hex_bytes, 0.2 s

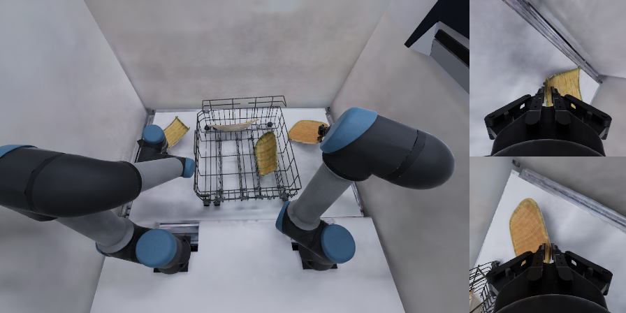R 461 845 632, -5 93 37, 54 34 -77, 13. L -380 846 569, -23 91 36, -48 -42 77, 14. Camera 934, 0 85 53, 100 1 0

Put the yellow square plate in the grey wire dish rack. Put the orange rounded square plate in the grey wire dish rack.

85B7495DD80A804800FFD8268B85D6800800800FFF
